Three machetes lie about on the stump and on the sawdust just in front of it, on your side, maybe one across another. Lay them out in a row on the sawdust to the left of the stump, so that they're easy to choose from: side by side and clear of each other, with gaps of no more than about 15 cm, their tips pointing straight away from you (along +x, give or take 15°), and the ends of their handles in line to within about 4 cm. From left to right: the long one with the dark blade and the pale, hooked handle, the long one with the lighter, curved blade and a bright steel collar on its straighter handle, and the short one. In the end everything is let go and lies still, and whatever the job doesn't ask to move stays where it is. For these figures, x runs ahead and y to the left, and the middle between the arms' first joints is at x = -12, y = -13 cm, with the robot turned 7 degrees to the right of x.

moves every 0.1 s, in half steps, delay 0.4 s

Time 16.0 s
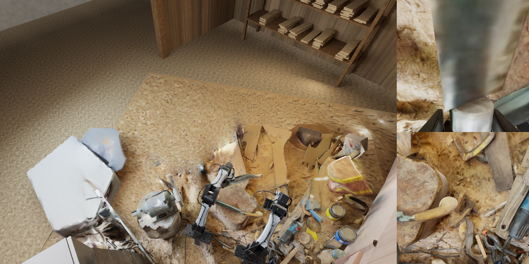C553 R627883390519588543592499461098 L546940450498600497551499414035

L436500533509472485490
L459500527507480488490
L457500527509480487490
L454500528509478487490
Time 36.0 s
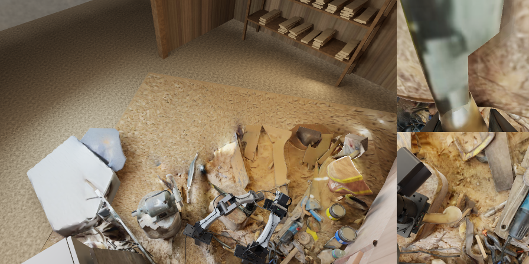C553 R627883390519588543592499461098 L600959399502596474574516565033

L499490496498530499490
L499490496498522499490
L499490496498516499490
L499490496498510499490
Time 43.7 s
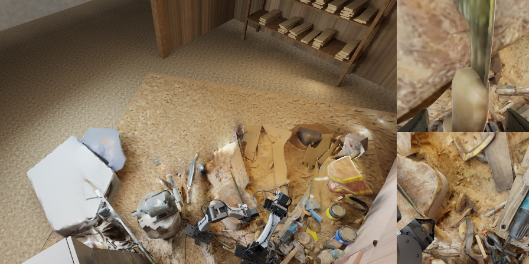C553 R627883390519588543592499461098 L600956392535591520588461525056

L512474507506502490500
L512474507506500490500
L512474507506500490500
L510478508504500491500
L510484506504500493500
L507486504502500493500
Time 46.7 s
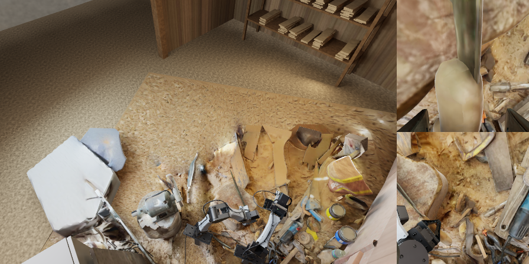C553 R627883390519588543592499461098 L604959390541589521586455522056

L496516507
L496516507
L496516507
L494514508
L491512506
L489510507501498506500
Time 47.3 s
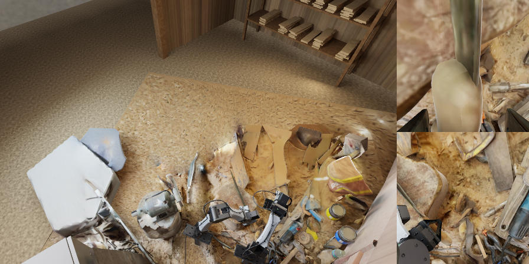C553 R627883390519588543592499461098 L604960390542589521586454522056

L489510507501498506500
L489510507501498506500
L489510507501498506500
L489510507501498506500
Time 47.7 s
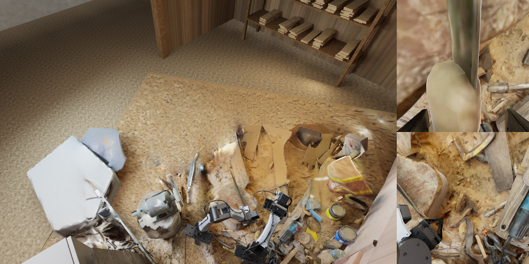C553 R627883390519588543592499461098 L605960390542588521586454522056

L489508507501498506500
L489508507501498506500
L489508505
L489506507
L491506506
L491506506
L491506506
L491506506
L491506506
L491506506
L491506504
L489506505
L491506504501498504460
L491506504501498504460
L496500501500500500463
L502496500500502498473
L502496500500500498473
L502496500500502498473
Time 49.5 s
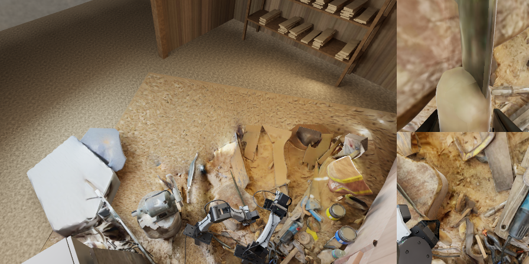C553 R627883390519588543592499461098 L603962391539589522587456523028

L504476499
L504458499
L504422499
L506388499
L507348504502502491490
L511320512503502487490
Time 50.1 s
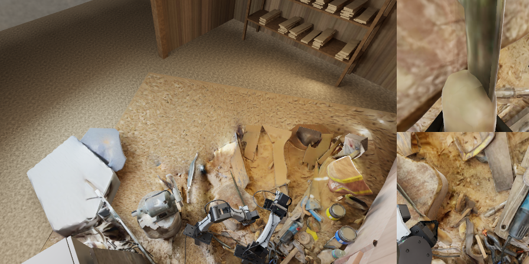C553 R627883390519588543592499461098 L603962391538590522587457523028

L527342510503504481490
L513352528502508485490
L484370543497514497490
L465390556495516505490
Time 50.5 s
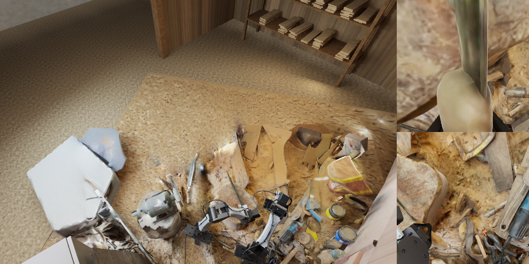C553 R627883390519588543592499461098 L598951392528594520591467526027

L461398559495518503490
L467412548496522501490
L469420541494524501490
L477424539496524501490
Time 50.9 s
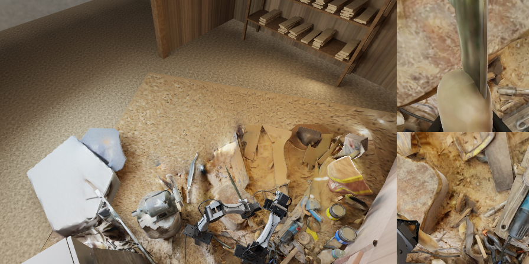C553 R627883390519588543592499461098 L592941401519597517593477528027

L487430538498522499490
L503444522500520494490
L506454515500518494490
L508456515500516492490
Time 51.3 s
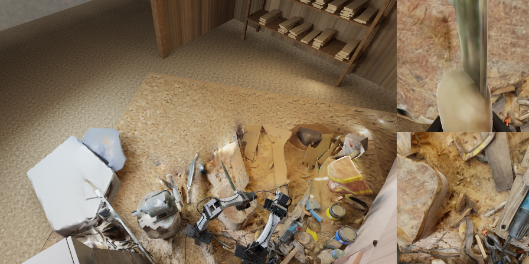C553 R627883390519588543592499461098 L582935410509599510596488525027

L511452520501514489490
L515450525503512487490
L519452520505510486490
L522454515505510486490
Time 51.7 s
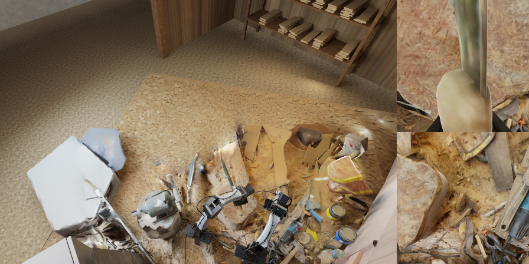C553 R627883390519588543592499461098 L577934413503600506598496520027

L524454513504510484490
L522454515506508484490
L523454517506508484490
L525456516506506484490
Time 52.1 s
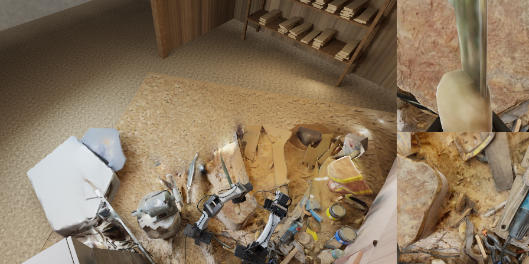C553 R627883390519588543592499461098 L575933416500600504598500518027

L530458511508506483490
L533458508508506482490
L533458506510506481490
L534458506510504481490
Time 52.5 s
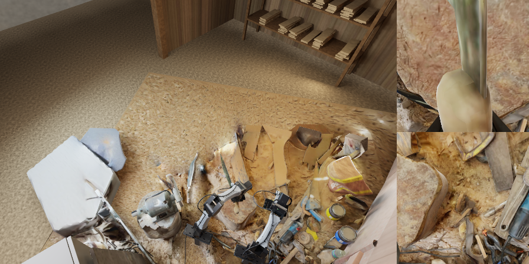C553 R627883390519588543592499461098 L573933418498600503599502516027

L535458508509504479490
L535458508509504479490
L535458508509504479490
L535458508509504479490
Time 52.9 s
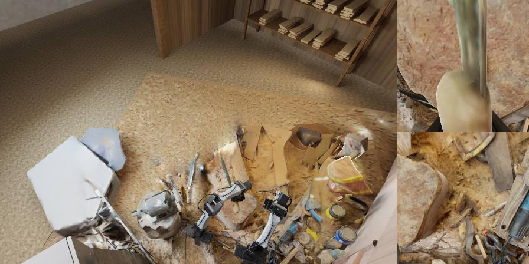C553 R627883390519588543592499461098 L573933418497600502599502516027

L535458508509504479490
L533460506510504481490
L526466504508502483490
L521470503507502486490
L521470501507502486490
L521470501507502486490
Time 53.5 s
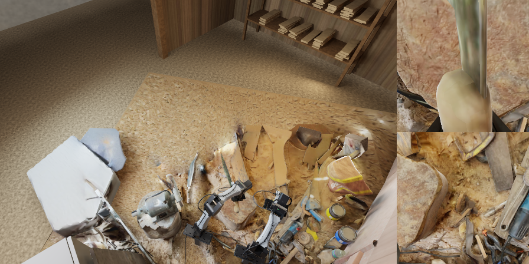C553 R627883390519588543592499461098 L575932418500600503599500515027

L521470501507502486490
L519470501507502488490
L519470501507502488490
L517470502507502488490
L513472503505502488490
L513474501505500488490
L513474501506502490490
L515474500506502490490
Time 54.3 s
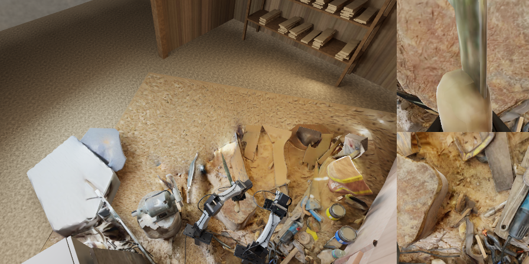C553 R627883390519588543592499461098 L575931419500600503599499515027

L513472501506502490490
L513474501506500490490
L513474501506500490490
L513474501506500490490
L511476501506500490490
L511474501506500490490
L511474501506500490490
L511476501506500490490
L513474501506500490490
L511476501506502490490
L511474501506502490490
L511476501506500490490
L494478510506502492490
L476482520505504497490
L453488533506506500490
L430494543505506505490
L425500540506508507490
L425502540506510509490
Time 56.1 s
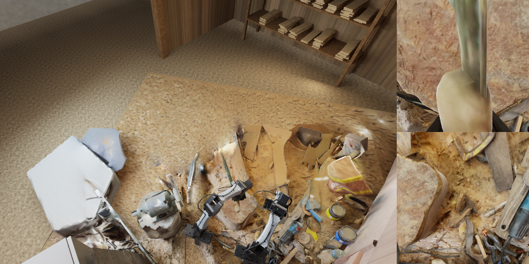C553 R627883390519588543592499461098 L575931419501600504599498514027

L424502540506512509490
L423502545507512511490
L442498533508510508490
L440500534510510508490
